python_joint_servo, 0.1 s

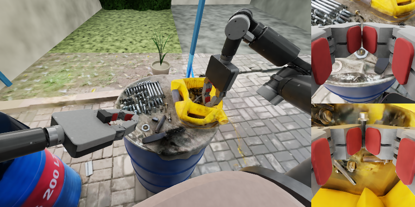R joints -28 55 -135 84 63 -113 -47, 426 -499 23, 0 1 -100, -98 18 0, 10. L joints -117 -109 152 -122 -11 94 -13, 410 -88 140, 34 -76 -56, -91 -40 -1, 9. Torso joints 35. Base. Head -24 47. Camera 72 -33 572, 63 -27 -72, -41 -91 -1
right.servo_j([-0.482, 0.967, -2.360, 1.467, 1.092, -1.971, -0.812])
right.gripper.move(0.010)
left.servo_j([-2.044, -1.906, 2.651, -2.138, -0.196, 1.643, -0.226])
left.gripper.move(0.009)
torso.move(0.035)
base.move(0.000, 0.000, 0.000)
head.move(-0.419, 0.819)

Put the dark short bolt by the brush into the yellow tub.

right.servo_j([-0.492, 0.961, -2.358, 1.478, 1.092, -1.967, -0.810])
left.gripper.move(0.008)
head.move(-0.417, 0.819)
